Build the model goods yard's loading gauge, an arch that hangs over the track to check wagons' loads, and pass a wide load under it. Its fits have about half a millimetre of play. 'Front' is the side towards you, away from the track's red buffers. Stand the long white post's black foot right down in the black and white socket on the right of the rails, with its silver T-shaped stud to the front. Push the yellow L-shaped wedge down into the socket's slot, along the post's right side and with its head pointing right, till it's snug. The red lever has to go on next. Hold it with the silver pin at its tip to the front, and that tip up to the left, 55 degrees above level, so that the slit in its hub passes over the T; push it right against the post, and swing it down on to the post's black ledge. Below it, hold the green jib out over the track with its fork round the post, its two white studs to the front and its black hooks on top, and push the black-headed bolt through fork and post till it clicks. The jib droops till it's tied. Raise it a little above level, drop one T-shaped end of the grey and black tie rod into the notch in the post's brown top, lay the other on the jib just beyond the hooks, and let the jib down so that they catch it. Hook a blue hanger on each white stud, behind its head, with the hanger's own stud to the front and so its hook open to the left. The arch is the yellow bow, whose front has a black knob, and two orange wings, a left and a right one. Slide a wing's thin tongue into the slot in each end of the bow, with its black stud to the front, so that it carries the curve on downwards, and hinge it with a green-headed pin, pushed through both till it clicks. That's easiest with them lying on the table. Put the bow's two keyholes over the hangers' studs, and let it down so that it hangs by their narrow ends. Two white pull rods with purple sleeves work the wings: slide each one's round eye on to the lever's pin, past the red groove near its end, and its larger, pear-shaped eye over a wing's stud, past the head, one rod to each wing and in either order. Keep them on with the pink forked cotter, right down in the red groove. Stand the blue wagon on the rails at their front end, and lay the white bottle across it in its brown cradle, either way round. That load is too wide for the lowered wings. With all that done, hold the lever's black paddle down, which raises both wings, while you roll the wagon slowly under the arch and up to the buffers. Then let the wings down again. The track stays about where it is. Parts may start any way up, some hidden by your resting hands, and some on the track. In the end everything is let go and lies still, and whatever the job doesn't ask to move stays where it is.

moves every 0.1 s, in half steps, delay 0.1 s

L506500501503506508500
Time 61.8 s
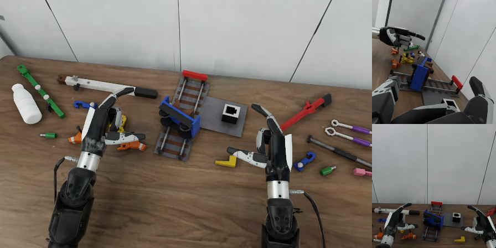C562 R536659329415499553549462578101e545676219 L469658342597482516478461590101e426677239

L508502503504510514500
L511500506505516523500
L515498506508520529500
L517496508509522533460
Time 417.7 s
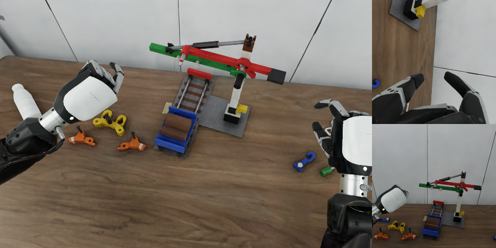C562 R576643329485560578499421561030e562671223 L452635360491536593598486515034e379629272

L491524491476484473500
L493520493478484475500e515552478
L495518493478482473500e521560477
L493520491476480471500
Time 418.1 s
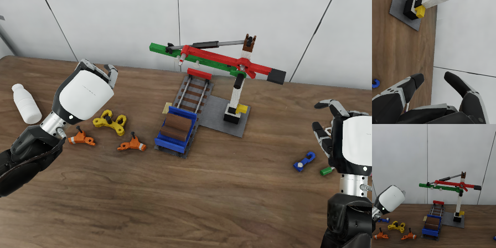C562 R576643329485560578499421561030e562671223 L447639360486552584591472532034e380637268

L493520491476482473500
L495514493478484475500e528546484
L495512495478482475500e534552485
L495516495476482473500
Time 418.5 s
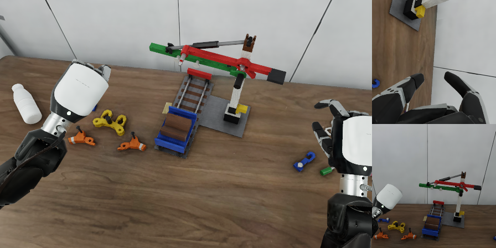C562 R576643329485560578499421561030e562671223 L443642360485567572579464550034e384645265

L495518495476482473500
L493512497476482475500e540538494
L494514499476482475500e548542495
L494520501476482473500
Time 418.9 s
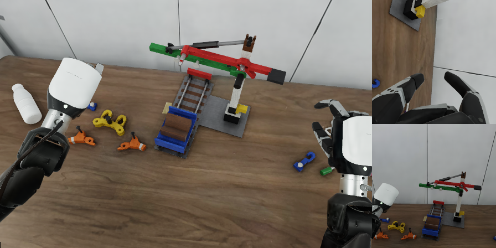C562 R576643329485560578499421561030e562671223 L439647360488581557564463567034e390651264

L494530503476484473500
L493532507476482475500
L490536512475480477500e561532503
L494538513474482475500e571534504
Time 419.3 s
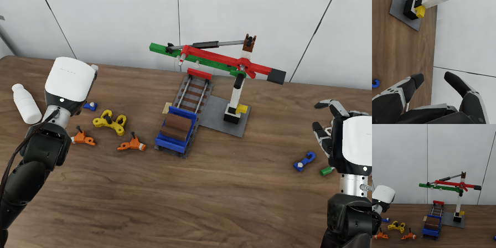C562 R576643329485560578499421561030e562671223 L436654360496592540549467581034e397655265

L498540512476482473500
L492544513474482475500
L492540513474482475500
L490536516474482475500e561508517
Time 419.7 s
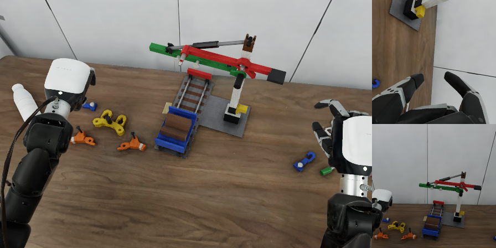C562 R576643329485560578499421561030e562671223 L433663362508597523533476591034e407659266

L490536516474482475500e567506519
L496540515474482473500
L498538512481486481500
L499530510488490486500
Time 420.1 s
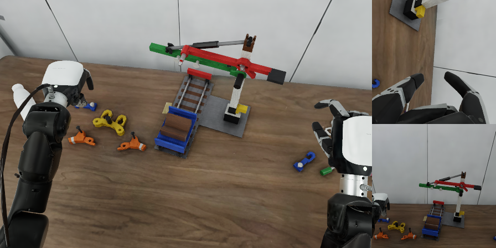C562 R576643329485560578499421561030e562671223 L430673365522597506517490598034e416659269

L503526508490494489500e537502507
L503520506493496493500e539502506
L511516505495498495500
L508514503
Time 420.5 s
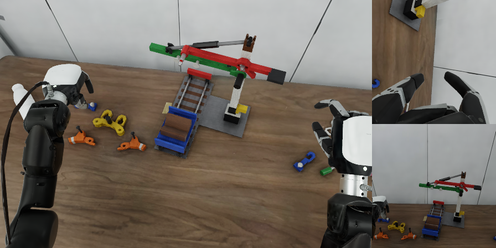C562 R576643329485560578499421561030e562671223 L429678365528596502512495599034e420659270

L506512501
L504512501500500498500
L504514501e522504499
L504514501e524504499
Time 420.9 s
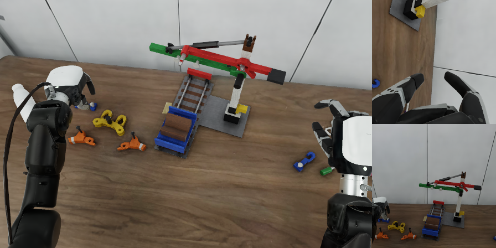C562 R576643329485560578499421561030e562671223 L429680366529596501511495599034e422659270

L508508501
L508502501
L504500501
L504498501
